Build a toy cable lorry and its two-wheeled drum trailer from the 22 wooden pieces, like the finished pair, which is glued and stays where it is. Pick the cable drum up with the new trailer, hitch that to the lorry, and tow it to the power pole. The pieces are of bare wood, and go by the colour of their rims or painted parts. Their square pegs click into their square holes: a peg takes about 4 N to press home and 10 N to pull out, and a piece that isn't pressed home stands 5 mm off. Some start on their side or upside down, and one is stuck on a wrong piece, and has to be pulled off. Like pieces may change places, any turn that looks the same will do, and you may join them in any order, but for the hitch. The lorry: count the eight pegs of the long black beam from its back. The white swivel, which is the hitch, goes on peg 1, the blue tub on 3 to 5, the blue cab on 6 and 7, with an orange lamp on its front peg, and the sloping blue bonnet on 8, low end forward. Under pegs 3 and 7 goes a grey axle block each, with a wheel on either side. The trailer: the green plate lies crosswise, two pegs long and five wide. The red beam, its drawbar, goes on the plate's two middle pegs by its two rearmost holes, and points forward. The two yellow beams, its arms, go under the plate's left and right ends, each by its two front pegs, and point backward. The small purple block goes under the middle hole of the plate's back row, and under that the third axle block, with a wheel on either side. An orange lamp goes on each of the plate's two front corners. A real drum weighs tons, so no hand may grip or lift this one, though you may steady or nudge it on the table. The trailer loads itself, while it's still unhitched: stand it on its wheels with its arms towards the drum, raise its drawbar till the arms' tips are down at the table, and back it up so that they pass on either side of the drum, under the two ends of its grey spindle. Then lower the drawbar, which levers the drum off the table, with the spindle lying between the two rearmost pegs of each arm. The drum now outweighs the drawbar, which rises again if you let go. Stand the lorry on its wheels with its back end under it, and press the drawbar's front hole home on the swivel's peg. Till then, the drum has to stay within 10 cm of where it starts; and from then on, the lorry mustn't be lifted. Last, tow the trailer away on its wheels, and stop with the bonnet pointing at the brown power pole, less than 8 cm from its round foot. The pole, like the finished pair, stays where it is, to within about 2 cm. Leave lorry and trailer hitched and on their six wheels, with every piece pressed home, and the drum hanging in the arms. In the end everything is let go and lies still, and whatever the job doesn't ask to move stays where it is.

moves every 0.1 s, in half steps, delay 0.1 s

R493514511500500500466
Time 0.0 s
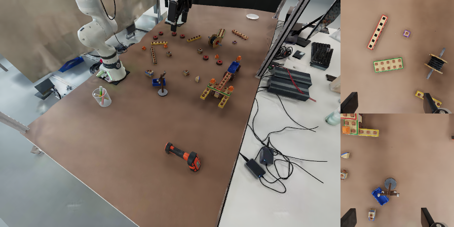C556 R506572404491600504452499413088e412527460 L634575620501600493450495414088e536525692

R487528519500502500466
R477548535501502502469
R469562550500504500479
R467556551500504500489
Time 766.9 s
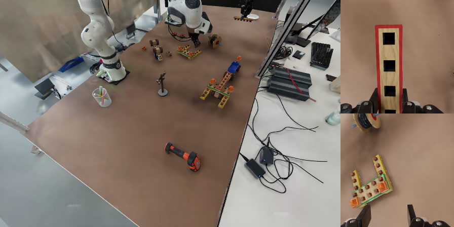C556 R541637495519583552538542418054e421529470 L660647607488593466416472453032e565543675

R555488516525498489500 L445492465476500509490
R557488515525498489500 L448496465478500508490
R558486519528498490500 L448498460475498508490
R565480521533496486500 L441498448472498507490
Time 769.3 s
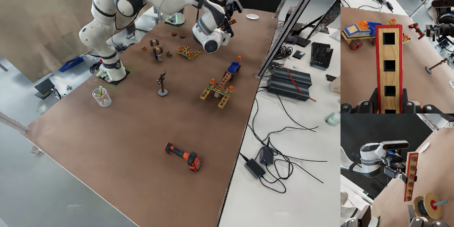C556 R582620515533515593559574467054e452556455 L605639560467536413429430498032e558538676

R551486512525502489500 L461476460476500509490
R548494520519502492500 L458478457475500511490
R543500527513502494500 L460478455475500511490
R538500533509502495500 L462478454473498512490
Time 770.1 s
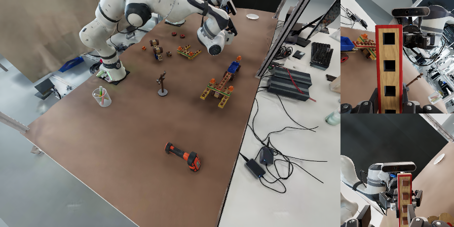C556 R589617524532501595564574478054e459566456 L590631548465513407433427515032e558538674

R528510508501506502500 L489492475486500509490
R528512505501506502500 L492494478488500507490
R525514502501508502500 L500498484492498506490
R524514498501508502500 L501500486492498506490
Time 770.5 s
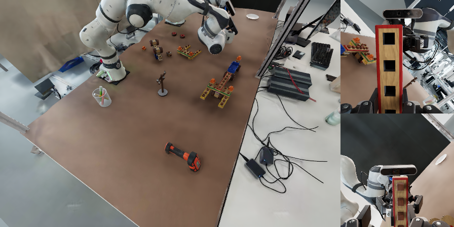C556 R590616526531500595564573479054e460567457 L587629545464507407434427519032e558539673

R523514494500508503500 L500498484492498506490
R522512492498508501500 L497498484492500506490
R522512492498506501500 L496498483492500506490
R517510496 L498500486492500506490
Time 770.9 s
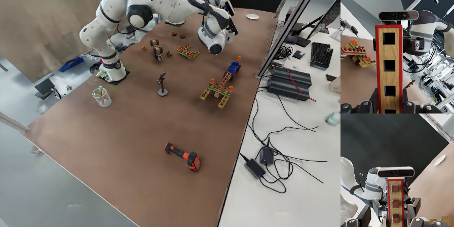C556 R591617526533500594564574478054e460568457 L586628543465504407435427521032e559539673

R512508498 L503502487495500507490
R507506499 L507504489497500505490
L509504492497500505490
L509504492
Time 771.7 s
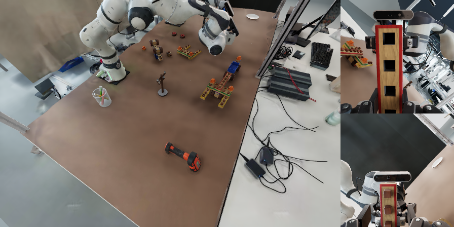C556 R593618526534500594564574477054e461569457 L585628542464502407437426523032e560541672

L507498496
hold
hold
L497498500
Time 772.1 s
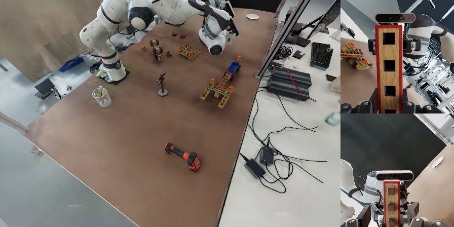C556 R593618526534500594563574477054e461569457 L586628542465500406437426523032e561542672

L496500501
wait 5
R497502500
R497502500
R497504500
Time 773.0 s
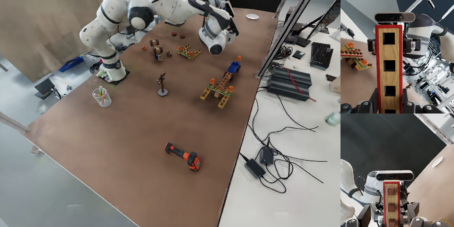C556 R593618526534500594563574477054e461569457 L586628541465500406437426524032e561542672

R497504500
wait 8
R505498512
R511498525498498501500
R515498540497496503500
R521498550
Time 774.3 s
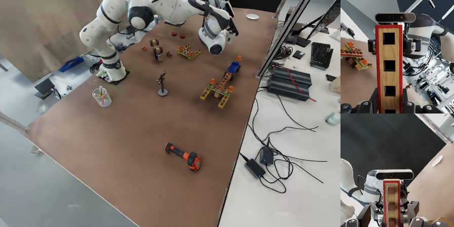C556 R593618527534501594563574477054e461569458 L586628541465500406437426524032e561542672

R523496543
R526496541
R528500534
R528504531
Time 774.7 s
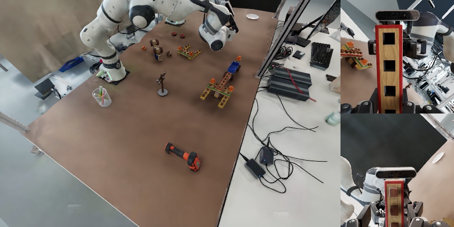C556 R593617534532504595562574476054e461569461 L586628542464500407437426524032e561541672

R529506525
R528506524
R529506522
R529506522
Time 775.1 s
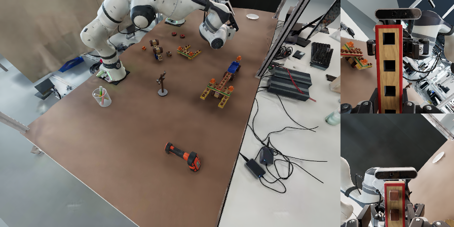C556 R594617536532504595562574476054e462570462 L586628542464501407437426523032e561541672

R529506522
R527506519
R525506518
R524506514
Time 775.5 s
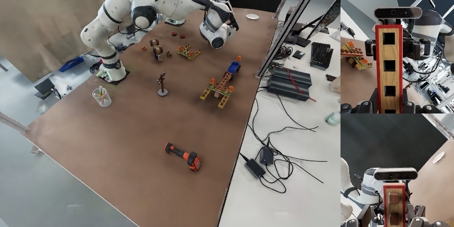C556 R595617538532504595562574476054e463571463 L586628542464501407437426523032e561541672

R523506512
R523506509
R522504508
R522504508
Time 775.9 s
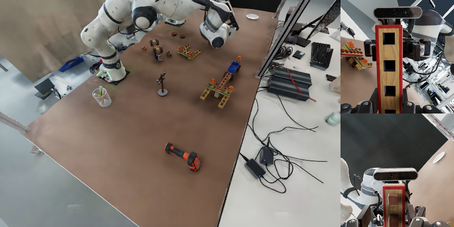C556 R595617539532504595562574476054e463572464 L586628542464501407437426523032e561541672

R519504507
R519502507
R518498503
R514492498
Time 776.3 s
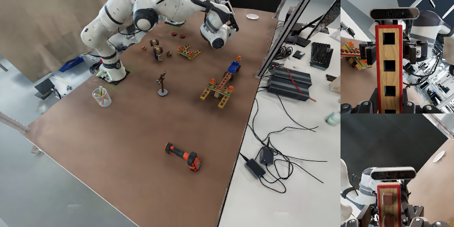C556 R596619540532503595562575476054e464574464 L586628542464501407437426523032e561541672

R509488495
R503488495
R499490498
R496496501
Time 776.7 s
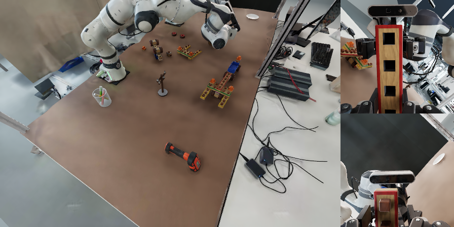C556 R598618540533502594563574476054e465576465 L586628542464501407437426523032e561541672

R493500501
R494502499
R494502499
R494502499
R494502499
R494502499
R494502499
R496500498
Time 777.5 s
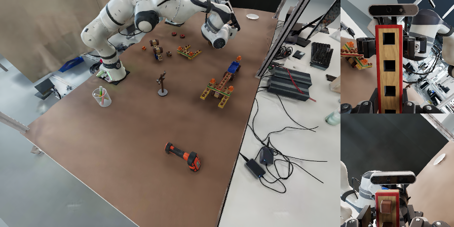C556 R598618540532502595563574477054e465576465 L586628542464501407437426523032e561541672

R496498498
R497498497
R497496497
R497498497
R497498500
R497498500
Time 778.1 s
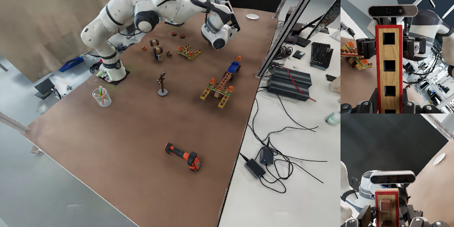C556 R598618540532502595562575477054e465576464 L586628542464501407437426523032e561541672

hold
hold
hold
hold
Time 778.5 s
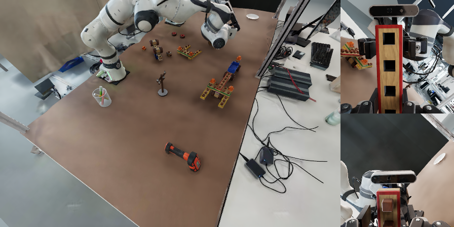C556 R598618540532502595562575477054e465575464 L586628542464501407437426523032e561541672

R502502499499500498460
R502502499499500498460
R502502499499500498460
R500500500499500498460
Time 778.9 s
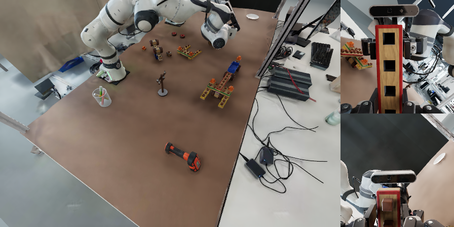C556 R598618540532503595562575477036e465575464 L586628542464501407437426523032e561541672

R500500500499500498469
R500500500499500498469
R500500500499500498469
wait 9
R500500500 L500500503
L500500503500500500516
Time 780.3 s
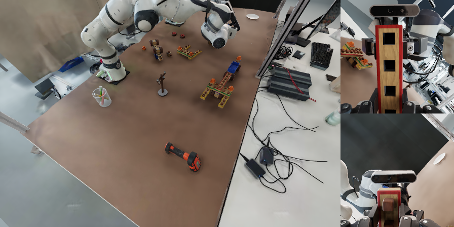C556 R598618540532503595563574476031e465575464 L586628542465501407437426523032e561541672

L500500503500500500516
L500500503500500500516
L501500502500500500509
hold
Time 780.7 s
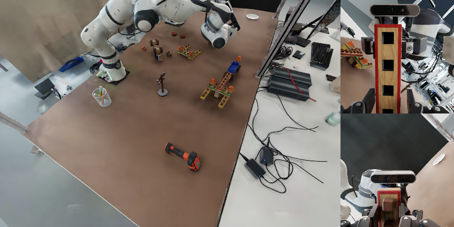C556 R598618540532503595564573476031e465575464 L586628542464501407437426523048e561541672

hold
hold
hold
hold
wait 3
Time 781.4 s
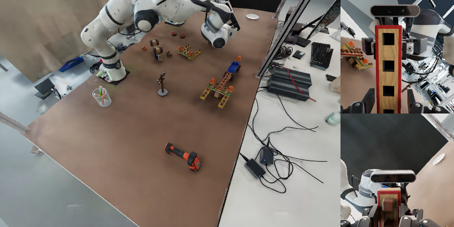C556 R598618540532503595563573476031e464575464 L586628542465501407437426523048e561541672

R496498493 L505498519
R494498487 L511498532
R494500484 L511498535
R493498482 L509496539
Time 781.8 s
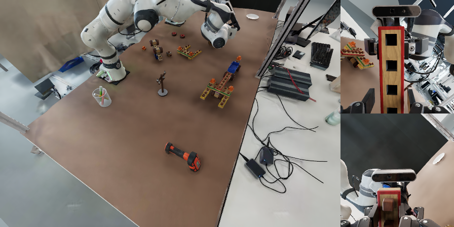C556 R597618539532504595563574476031e464574464 L588629544465502406436426522048e561541673

R493498480 L504494539
R492498481 L500494534
R490498482 L499494533
R489496483 L499492530
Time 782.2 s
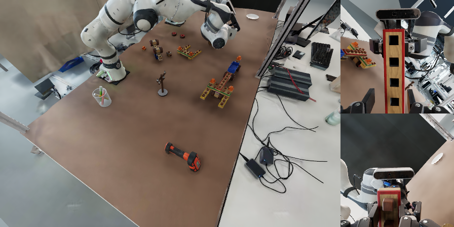C556 R597618538533504594562574475031e464574464 L590629547465502406436426522048e561540674

R490496485 L497492528
R490496485 L497492528
R488496486 L496494527
R490496488 L495494519
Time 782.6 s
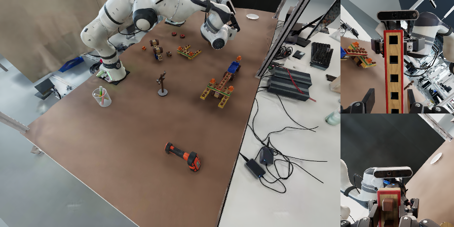C556 R597619537533504594562574475031e464573463 L590629550465502406436426522048e561540675

R489494491 L493494514
R491494492 L492492509
R491494495 L492492509
R491494495 L492494509
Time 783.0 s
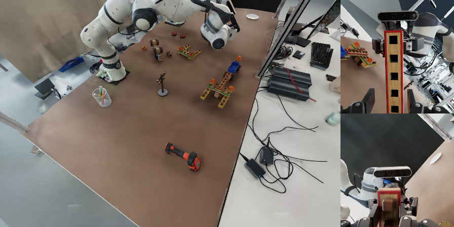C556 R597619536533505594562575475031e463573463 L591629551465502406436426522048e560539676

R493494495 L494494508
R496496495 L495496507
R497498497 L498498504
hold
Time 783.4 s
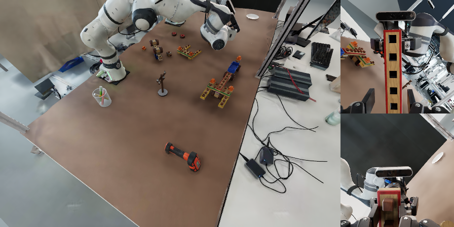C556 R596618535532503595562575476031e463572462 L590628552464501407437426523048e560539676

hold
hold
hold
R503498503
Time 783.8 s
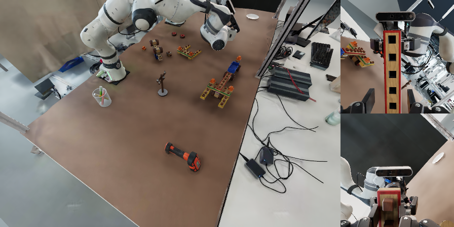C556 R596618535532503595563574476031e463572462 L590628553464501407437426523048e560539677

R503498503
R493506504496502501490 L494506505507502502526
R483516504488502502490 L486512512513502503526
R464530504477502504490 L476522525523502502524
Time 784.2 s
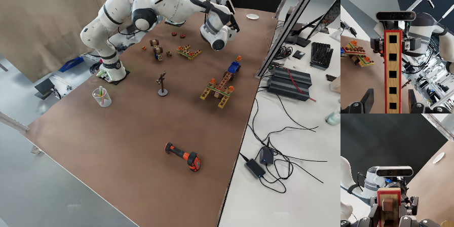C556 R595618536532503595563574476031e463571462 L589628553464501407438425523055e560538677

R450544503465502505490 L468530537533502501515
R432554502454500504490 L460540549544502500507
R419560500446500504490 L452542555550502500500
R433550498454500504490 L461532541541500499500
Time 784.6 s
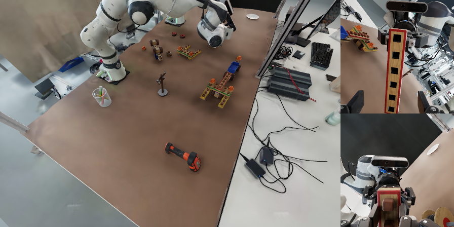C556 R588623537531515594563571468031e459565463 L585632558460513409441421514075e556535679

R428548498451500504490 L458532543543498498500
R422548500447500505490 L453538547546498498500
R438540497457500505490 L464534538537498498500
R432534500453500506490 L458536543540498498500
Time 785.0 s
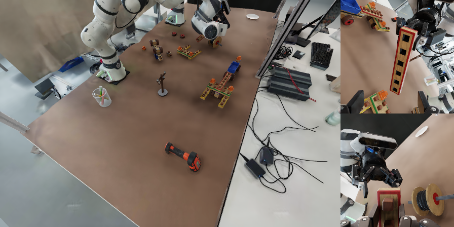C556 R577630538528537589563563454031e452553467 L577638566459532415442418497075e547530682

R426528499448500507490 L454540548544498500500
R415524498444498508490 L448548556551498499500
R406512503442498509490 L445548559554498499500
R403502503440498509490 L443546560556498498500
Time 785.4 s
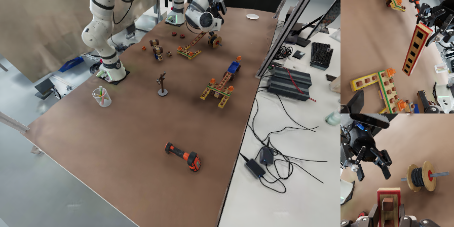C556 R565635539524557579564552443031e444544472 L570644574457549425444420479075e540527684

R402496501440498509490 L443544560556496498500
R403494500441498507490 L445544562556496495500
R405494499443498506490 L445544562555494494500
R412506498443498506490 L446544561555494494500
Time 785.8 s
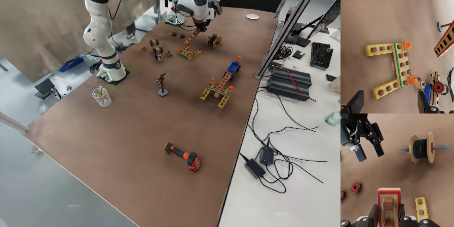C556 R551636541517576563565539435031e434537478 L563650582455566439446426460075e533525686

R421516499443498506490 L446544561552494493500
R439540499447498505490 L449542558549494493500
R454558502450496505490 L453540553548494491500
R478554502463498502490 L465530537535496492500
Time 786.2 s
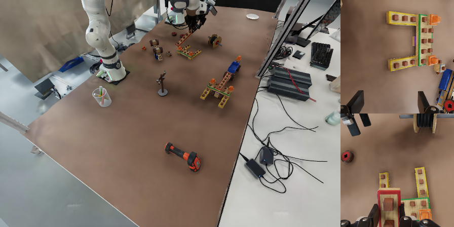C556 R537640540510591540568524430031e426532482 L554657593456580459447440441075e527524688

R494564502467500501490 L470526530532496492500
R507574505469500503490 L472524526529496491500
R512588505469498503490 L471526527529496491500
R519570513476500502490 L477520514520498493500
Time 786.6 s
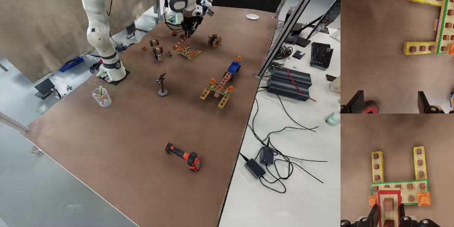C556 R530650539505597524569514429031e427533485 L548661600457587474447453429075e525524688

R523572518477498501490 L473520517522498492500
R529574520476498502490 L470524523526498491500
R532572520474498501490 L465526524528498493500
R531578521476498502490 L455530530533498493500
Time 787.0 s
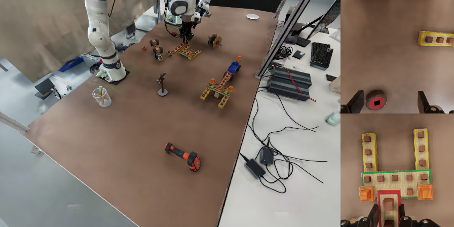C556 R528661538501599512571508430031e432536488 L545665605459590486448465422075e524524688

R528580521476498502490 L450534534539496494500
R531558521483500501490 L460526523530498496500
R532544520489502499490 L459526519529498497500
R537532519492502496490 L462526516526500499500
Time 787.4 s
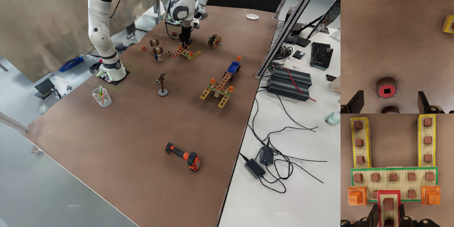C556 R526672538498600502573503432031e438541492 L539669612463593502449482416075e524524687

R537522516493504495490 L465524514523500499500
R535514517493504495490 L465524508521500500500
R535506520496504495490 L467522501517502502500
R534502521496504495490 L471518496514502501500
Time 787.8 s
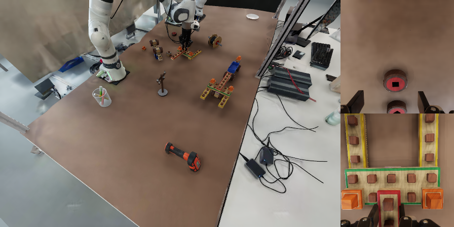C556 R527676538497600501573503432031e440543493 L536672618465593514451494413075e525525685

R532500520498504494490 L474516491511502501500
R532500520496504495490 L476514486507502502500
R531502518496504495490 L477516482
R528502518 L479516481
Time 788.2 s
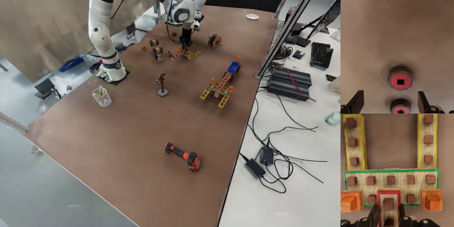C556 R528676538497600501573502431031e440544494 L533675621465592520451500413075e527525683

R522502513 L481518480
R514500507 L484514477
R507498502 L487512475
R503496497 L490510472
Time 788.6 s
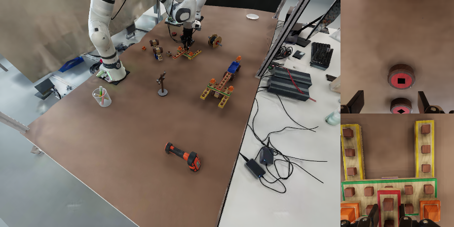C556 R531677541499600499572500431031e442546495 L532676622464591521452501412075e528526682

R497496497 L490508472
R496496498 L491508471
R496498498 L491506471
R494498499 L493506472
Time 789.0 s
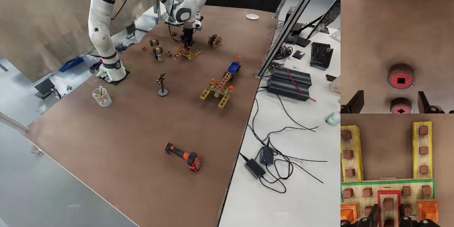C556 R532676541499600499572500430031e442546495 L531676621464591521451501413075e528526682

R494498499 L495506478
R494498499 L498504486
R494498499 L502502493
R496498498
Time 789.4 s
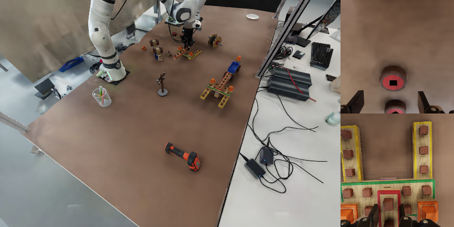C556 R532676541499600499572500430031e442546495 L530677618464591520450499413075e529526680

R496498498
R496498498 L503498503
R496498498 L504498505
R496498498 L504498505
R496498498 L504498505
R496496498 L504498505
R497496500 L504498505
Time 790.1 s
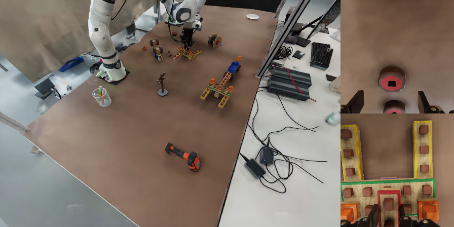C556 R531676540499600499572500430031e442546495 L530677618464591520450499413075e530526680

L504498505
L503498503
L501498504
hold
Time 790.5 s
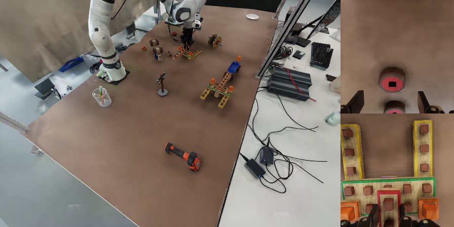C556 R531676540499600499572500431031e442546495 L531677618464591520450499413075e530526680

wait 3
R504502505500498500490 L498500504
R506502510498496501490 L498500504
R506504513
R509508514497494503490
R509508511
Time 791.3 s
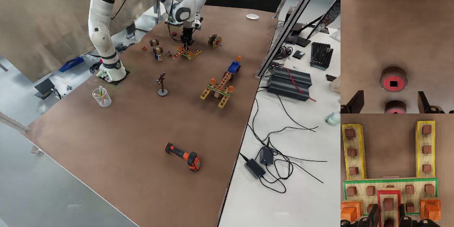C556 R530676541499600499573500431031e442546495 L531677619464591520450500413075e530526680

R512510508
R514512507
R514512507
R514514507
R515514508
R515514508
R515512508
